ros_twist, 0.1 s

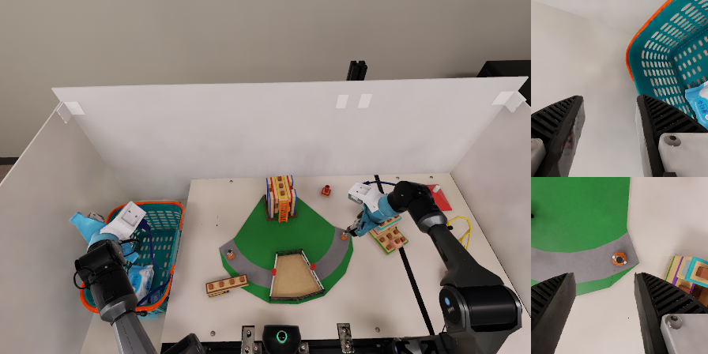R 337 -210 145, 22 25 -94, 73 -69 -2, 50. L 267 476 282, 64 46 -61, -29 -60 -75, 43. Camera -80 70 905, 63 0 -78, -2 -100 -1

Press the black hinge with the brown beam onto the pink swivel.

right_twist: {linear: {x: -0.041, y: 0.117, z: 0.000}, angular: {x: 0.02, y: -0.01, z: 0.26}}
right_gripper: {position: 0.049}
left_twist: {linear: {x: 0.000, y: 0.000, z: 0.000}, angular: {x: 0.00, y: 0.00, z: 0.00}}
left_gripper: {position: 0.043}
